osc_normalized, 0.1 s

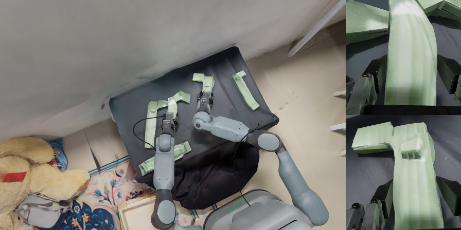R 769 -149 33, 54 -52 -66, -60 -79 13, 59. L 750 108 36, 55 -42 -72, -52 -85 9, 60. Camera 491 239 1496, 17 -9 -98, -46 -89 0

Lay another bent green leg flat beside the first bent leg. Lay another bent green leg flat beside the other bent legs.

[-0.007, -0.016, 0.053, 0.000, 0.000, 0.000, 0.64, -0.017, -0.022, 0.053, 0.000, 0.000, 0.000, 0.62]
